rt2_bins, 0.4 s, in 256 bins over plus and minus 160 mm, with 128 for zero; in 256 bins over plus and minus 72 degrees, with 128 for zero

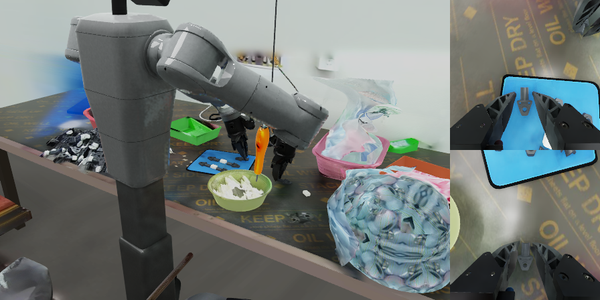R 430 -176 16, -2 17 -98, 99 12 0, 26. L 481 17 19, 16 -30 -94, -89 -46 0, 31. Camera -570 -789 626, 69 60 -40, 65 -76 0

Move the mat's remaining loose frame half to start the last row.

0 121 90 156 134 128 99 163 129 130 140 128 128 126 239
